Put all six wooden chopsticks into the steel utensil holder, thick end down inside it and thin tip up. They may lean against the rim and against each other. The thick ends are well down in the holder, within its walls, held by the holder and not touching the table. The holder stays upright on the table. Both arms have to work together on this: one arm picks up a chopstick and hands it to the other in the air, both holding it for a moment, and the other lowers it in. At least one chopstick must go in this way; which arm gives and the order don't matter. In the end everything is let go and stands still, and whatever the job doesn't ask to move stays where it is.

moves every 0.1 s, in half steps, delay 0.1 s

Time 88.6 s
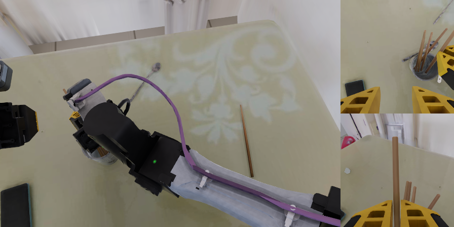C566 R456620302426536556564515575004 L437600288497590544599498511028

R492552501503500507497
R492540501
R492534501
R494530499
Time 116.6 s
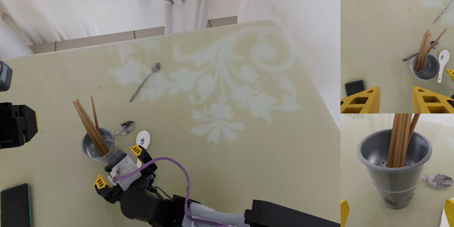C566 R470654283436537567572499569092 L437600288497590544599498511028

R493506505
R486508512
R479512521
R475514531
R471514534
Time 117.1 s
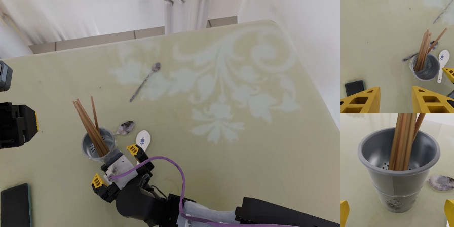C566 R467656284437537568572498569092 L437600288497590544599498511028

R470514536
R476510525
R479508519498494502500
R482508513498492502500
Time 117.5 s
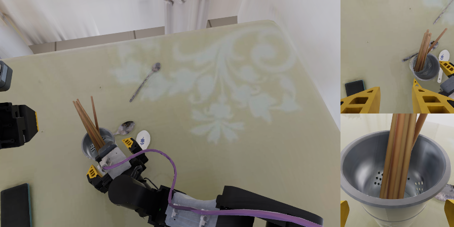C566 R464658290438537569574497567092 L437600288497590544599498511028

R479508515498492502500
R482508513498494502500
R487506508498494502500
R489506508496494501500
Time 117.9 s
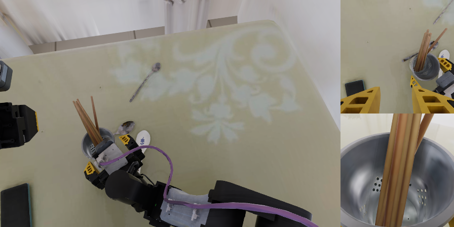C566 R461659292438536569574497567092 L437600288497590544599498511028

R488508510496494501500
R486510514496494501500
R488510510496494501500
R493510503496494499500
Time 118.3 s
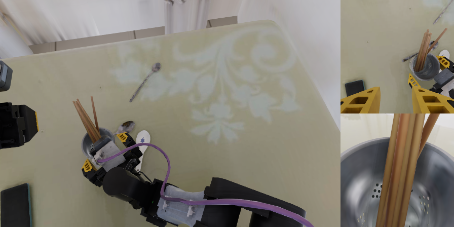C566 R460659294438536569574498567092 L437600288497590544599498511028

R496506501496494501500
R496504499496494501500
R496504499496494501500
R496504499496494501495
R496504499498494502495
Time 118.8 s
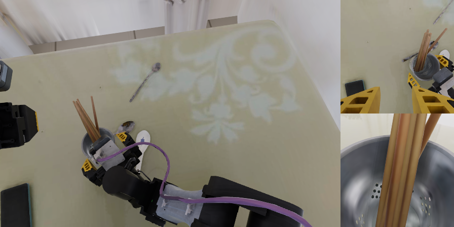C566 R460660294437537568573498568091 L437600288497590544599498511028

R498504500498496500495
R498502500498498500495
R500502500500500500495
R500502500500500500495
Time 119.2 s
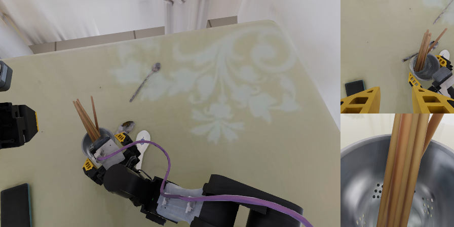C566 R459660294435537567572499570083 L437600288497590544599498511028

R502502500500500500495
R502500500500500500495
R502500500500500500495
R500500500500500500495
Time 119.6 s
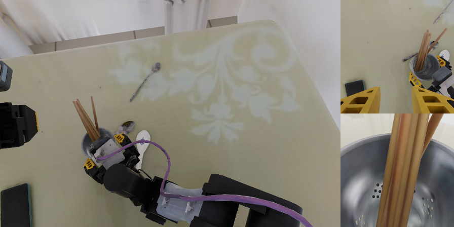C566 R459660294436537567572499570077 L437600288497590544599498511028

R500500498500500500495
R500500500500500500495
R500500500500500500495
R500500500500500500508
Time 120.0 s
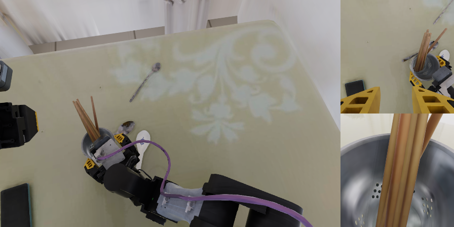C566 R459660294436537567572499570077 L437600288497590544599498511028

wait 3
R505500495
R507500491
R512500488
R517500484
R521500483
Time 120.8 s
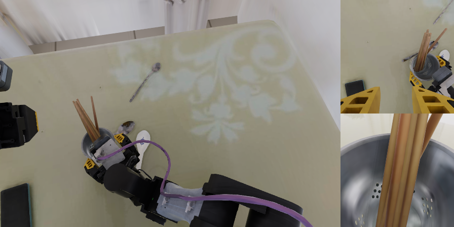C566 R459660294435537567572500570077 L437600288497590544599498511028

R523500479
R524502477
R523502479
R521502481
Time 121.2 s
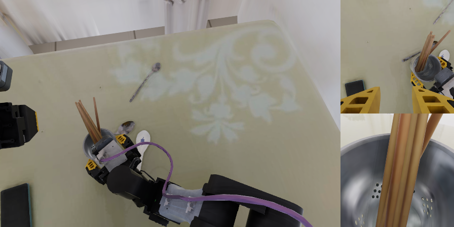C566 R460660293435535567572500570077 L437600288497590544599498511028

R519502483499502494500
R517502482499502494500
R517502484499502494516
R516502488499502494516
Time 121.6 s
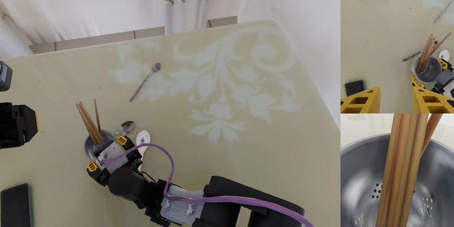C566 R461660291434536566571500571083 L437600288497590544599498511028

R512498498499504496510
R507494505
R503492505
R501496504
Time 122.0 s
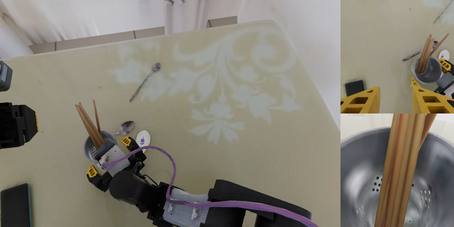C566 R463660290436537567571498570092 L437600288497590544599498511028

hold
hold
R498496502
R498496502
R498496502
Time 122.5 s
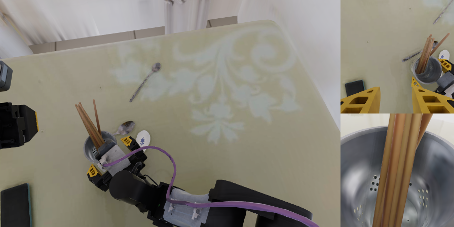C566 R463661291436538567572498569092 L437600288497590544599498511028

R498496502
R498496502
R498496502
R498496502
R498496502
R498496502
R498496502
R498496502
R498496502
hold
R498496500
R498498500
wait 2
R505494493
R512488486
R524482475
R536488463
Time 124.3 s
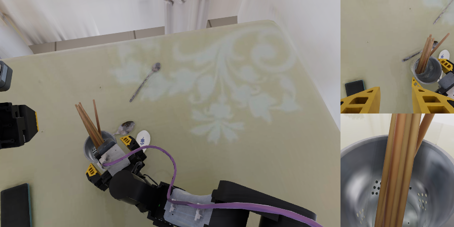C566 R463657290435535567572500569092 L437600288497590544599498511028

R547494455
R552494453497500491500
R559484458497502491500
R564472463498502490500
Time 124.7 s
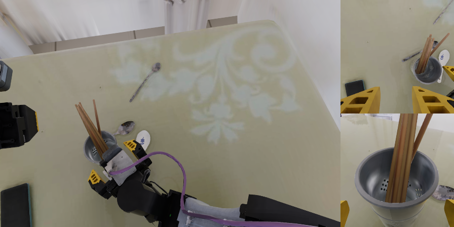C566 R469648283433532567571502570092 L437600288497590544599498511028

R572462469496502487500
R579458474496502485500
R586460481495502483500
R591468488493502479500
